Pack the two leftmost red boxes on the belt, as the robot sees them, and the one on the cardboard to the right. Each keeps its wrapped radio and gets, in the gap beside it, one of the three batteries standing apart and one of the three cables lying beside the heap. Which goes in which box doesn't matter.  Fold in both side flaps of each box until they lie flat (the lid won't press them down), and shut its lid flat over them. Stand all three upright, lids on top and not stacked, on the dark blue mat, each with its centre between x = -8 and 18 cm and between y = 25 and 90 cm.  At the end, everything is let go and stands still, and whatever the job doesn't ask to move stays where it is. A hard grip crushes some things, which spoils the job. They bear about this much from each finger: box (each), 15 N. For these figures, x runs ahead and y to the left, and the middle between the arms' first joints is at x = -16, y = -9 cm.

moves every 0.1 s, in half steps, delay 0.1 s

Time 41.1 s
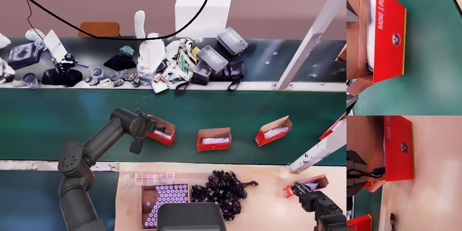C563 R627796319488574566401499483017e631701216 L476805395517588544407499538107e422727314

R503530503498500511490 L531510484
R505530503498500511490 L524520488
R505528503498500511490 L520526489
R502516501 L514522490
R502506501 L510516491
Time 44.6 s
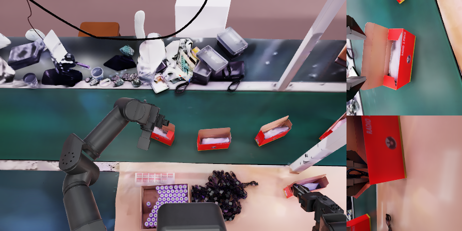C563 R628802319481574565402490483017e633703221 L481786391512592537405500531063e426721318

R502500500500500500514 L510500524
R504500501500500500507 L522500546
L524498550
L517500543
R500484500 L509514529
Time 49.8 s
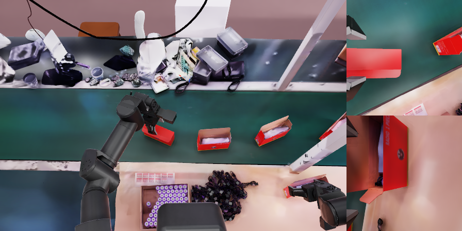C563 R629800323489587547403500476106e637699232 L480803388520598491458500409063e439736315

R497534497 L503552495500500498495
R500532498 L501544496500500500495
R511516502 L501526494498500500492
R522500505 L503508497498502500492
R533492508 L504500499500502500492
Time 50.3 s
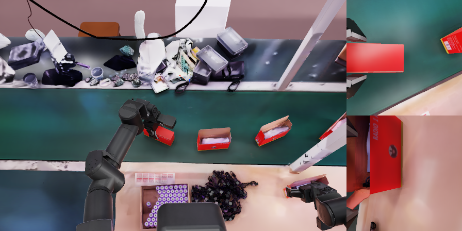C563 R631805323488588546403499476106e637700235 L480811388519598490458499409054e443736315

R538492511 L504500501500500498492
R533500510 L504500499500500498492
R527508510 L504500499500500500492
R520518507 L504498499500500500492
R516524504 L500502498500500500493e493492504
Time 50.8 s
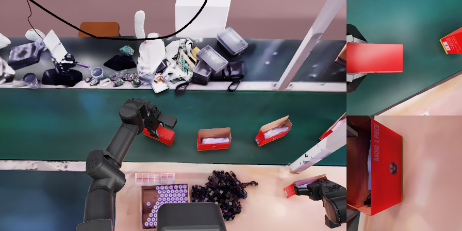C563 R639806325489588547403500476106e638700237 L480811388520598490458500409044e443735315

R513520501 L500502498500500500495e491490504
R513512501 L498502499500502502495
R509484502 L498502499500500500506
R507462502
R510452508
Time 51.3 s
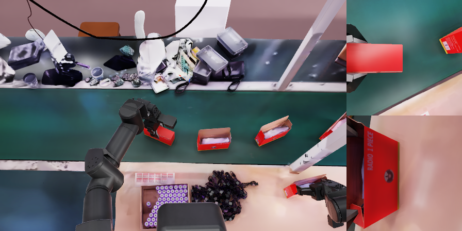C563 R643805325488588546403500476106e638700239 L480811388520598491457500410044e442735316

R513454509
R523470511
R532482513
R531502511
R524516513
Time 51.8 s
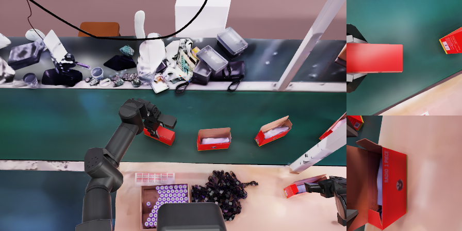C563 R649799327488588547403500476106e638699237 L480811388520597491457500409044e442735316

R511528503
R502534500
R489524497
R480512493
R467502492
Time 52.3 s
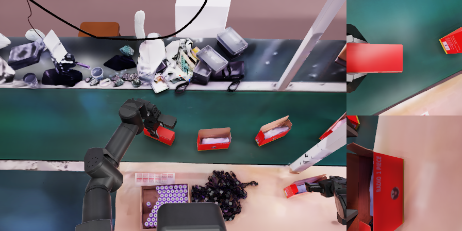C563 R649804328489588547403500476106e638700240 L480811388520597491457500409044e442734316

R460500489
R461506491 Le499490504
R463514493 Le498490507
R473522492499500504500
R480524495498500507500
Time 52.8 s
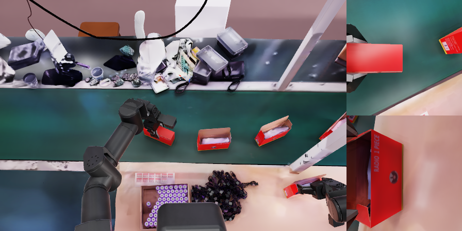C563 R641806326488587547403499477106e638700238 L480811388520597491458500409044e441734316

R491516496
R495506497
R498484499
R500468500
R503436503495506497495
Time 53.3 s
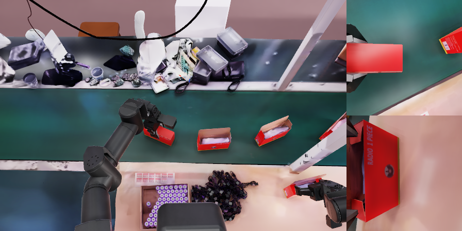C563 R640805324487588545403497477107e638700238 L480811388520597491457500409044e441734316

R505414505491510496495
R503410512493510496492
R504420509490510494492
R499444506493506496492
R500460508497504497492
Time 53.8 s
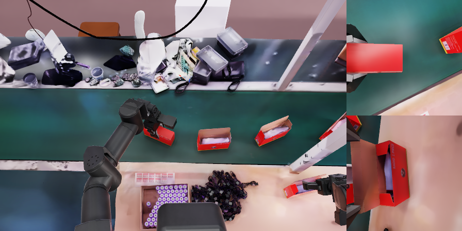C563 R642787324494593537401500486096e637698235 L480811388520597491457500410044e441734316

R497482505498502499492
R498492507500500500492
R497498503500500500492
R497498503500500500492
R497498503500498500492
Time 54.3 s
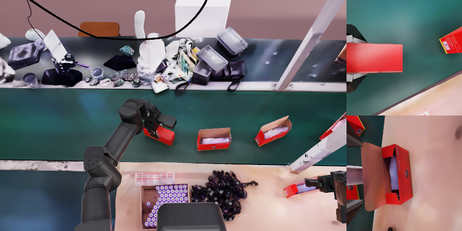C563 R642785324495593536401500487083e638698235 L480811388520597491457500410044e441734316

R497498503500498500492
R498500500500500500492
R498500500500500500492
R498500500500500500492
R500500500500500500492
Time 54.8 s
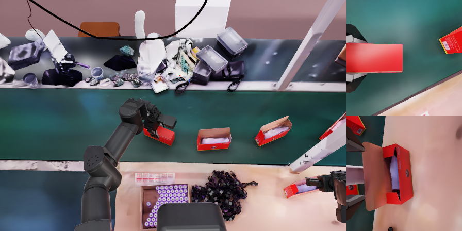C563 R642785324495593536401500487070e638698235 L480811388520597491457500410044e441734316

R500500500500500500492
R500500500500500500492
R500500500500500500495
hold
hold
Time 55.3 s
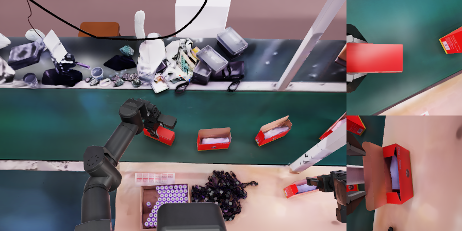C563 R642785324495593536401500487060e638698237 L480811388520597491457500410044e440734316

hold
R495500522 L500476498
R490502544 L497452497
R489502548 L487450481501494498500
R492504541 L474462461501486498500
R496516526 L450482430501480498500
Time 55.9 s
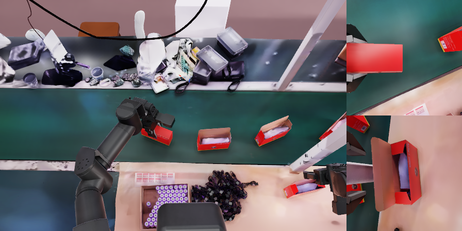C563 R639785333495593536401500487060e639698243 L475804383519598491464498407044e428736310

R497526515 L440486414501476498500
R500536502 L428490398501472498500
R501536496 L424490393501472498500
R505526480 L421492389501474498500
R509512471 L421492389501476498500
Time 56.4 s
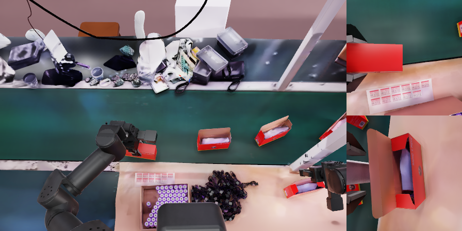C563 R639792334495593536401500487060e639698246 L455803358521598497489499401044e401737287

R511508460 L420492390500480500500
R511508454 L418492390500484500500
R511518454 L420494390502488500500
R508528459 L417496389500492500500e432374416
R506540466 L417498387e448308463
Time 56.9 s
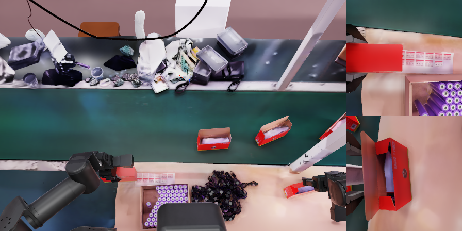C563 R642795325495593537401500487060e638698239 L433803330523597501505500400044e382716266

R505546470 L416502385
R505542480 L410502384497506505500
R504534491 L411504380497508503500e530344530
R501518498 L421504388496506501500e529394520
R501506498 L423506395495504503500
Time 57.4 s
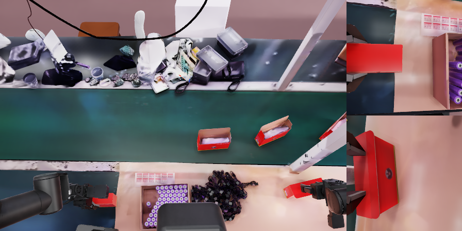C563 R642803321495593537401500487060e638699239 L415803305523597501501501400044e379677265

R501486498 L446506421498504500500
R501468498 L459504440
R500466502495512505500 L474518459
R501474504490522509500 L480532470
R501482506484534510500 L495534487
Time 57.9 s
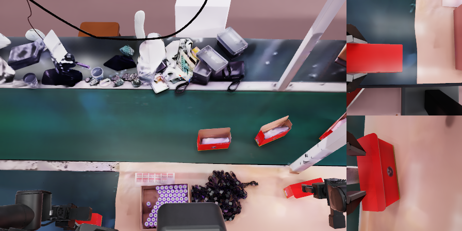C563 R642799320494595532400496495060e638698240 L401807287521598499499499400044e381671265

R501486506481544513500 L504530499
R501488506477548516500 L507516504
R503492505475550516500 L508504506
R505496505475550514500 L507502504
R506498501475550514500 L508500506
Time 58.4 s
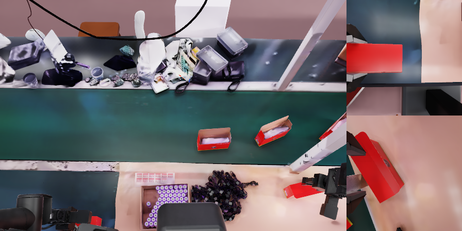C563 R640796321490599514410485540060e639699251 L401811286521598499499499400044e380675265

R505502497475550514500 L507500504
R505504495475550514500 L507500504
R503504495473550515500 L507500504
R503504495473550517500 L508500506
R505504495473550515500 L508500506
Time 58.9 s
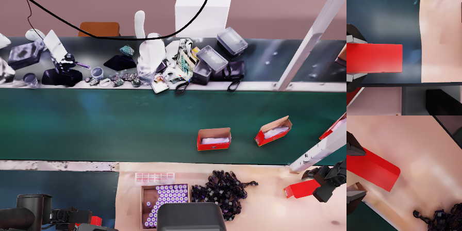C563 R639795322476597499440487579060e638700261 L401811286521598499499499400044e380675265

R504506493473550515500 L507500504
R502506493479542513500 L507500504
R504506493480536509500 L507500504
R502504493485526506500 L505500505
R499502496491516504500 L507500504
